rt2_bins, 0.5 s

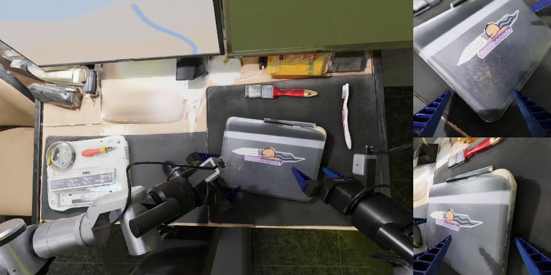R 263 -383 47, 52 48 -71, 1 -83 -55, 102. L 251 -168 30, 31 -64 -71, -80 -57 16, 103. Camera 298 -205 710, 7 14 -99, 1 -99 -14

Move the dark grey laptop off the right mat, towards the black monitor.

0 131 141 135 135 127 130 0 124 117 135 126 120 117 0
